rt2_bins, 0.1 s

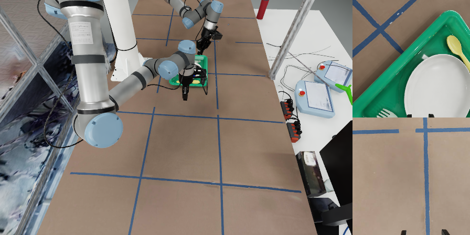R 404 -371 160, 0 -1 -100, 0 -100 1, 47. L 478 75 118, -26 -26 -93, -66 -66 37, 25. Camera 435 -1116 982, -7 58 -81, 100 9 -2

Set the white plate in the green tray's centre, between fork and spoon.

1 128 128 128 128 128 128 120 128 128 128 128 128 128 184
